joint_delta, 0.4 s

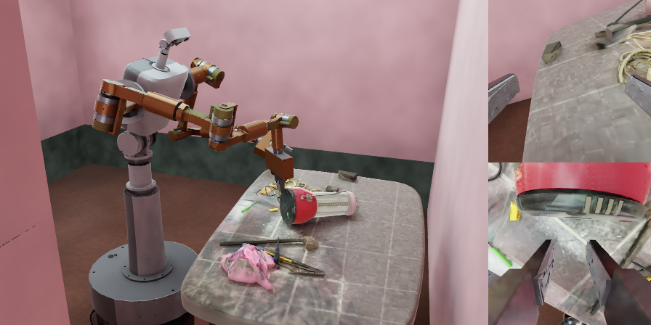R joints 10 74 17 -70 72 87 25, 534 -70 158, 8 6 -100, 67 -74 1, 23. L joints 85 97 -87 -117 30 32 -13, 425 445 117, 93 -2 -36, -13 -95 -29, 84. Camera 958 -1684 872, -32 88 -34, 94 34 0

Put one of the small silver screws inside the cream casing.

R437497517466463521314499 L498498501498499505501500
